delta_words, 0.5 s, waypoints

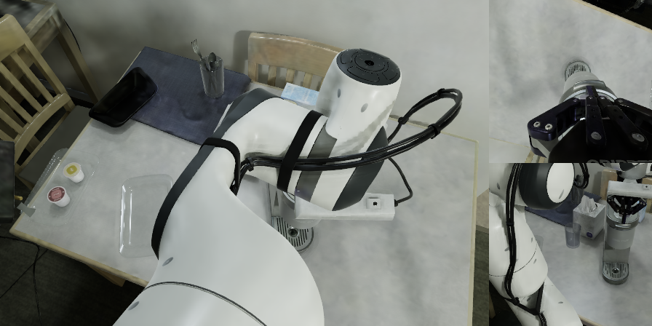R 129 620 281, 0 100 -3, -100 0 3, 0. Camera 946, 0 86 51, 100 0 0

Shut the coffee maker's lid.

R left 2 down 19 near 3 tipaway 2 ccw 2 open 1
